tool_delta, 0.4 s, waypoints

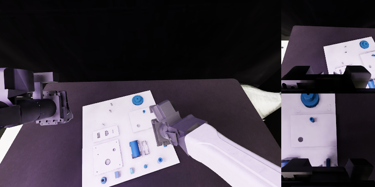R 87 538 136, -9 94 34, 97 1 23, 39. L -284 398 183, -4 82 57, 100 1 6, 33. Camera 565, -2 81 58, 100 3 0

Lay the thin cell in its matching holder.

R499500502500499500499 L500500500500500500499
